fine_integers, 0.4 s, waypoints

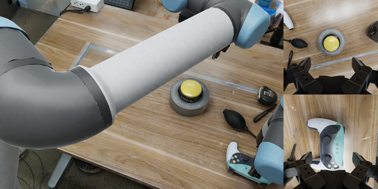R 452 -212 94, 0 1 -100, -99 13 0, 85. L 645 29 269, 0 0 -100, 26 97 0, 85. Camera 34 -19 870, 54 20 -81, 35 -94 0
45183,-21218,9400,-20752,23549,99,8477,64541,2886,26947,-4077,-31103,-15,8481

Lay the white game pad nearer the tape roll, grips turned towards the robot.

45258,-21340,2417,-20754,23548,79,8459,64540,2886,26935,-4079,-31115,2,8499
